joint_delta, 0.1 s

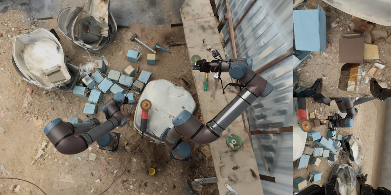R joints 54 -81 49 -20 -40 -50, 501 -255 598, 13 85 -51, 0 51 86, 38. L joints 51 -107 144 -118 -82 -145, 301 286 66, -3 21 -98, -96 -27 -3, 87. Camera -58 -27 1615, 30 4 -95, 13 -99 0

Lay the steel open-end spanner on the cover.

R373425595399396557499 L500500500500500500501
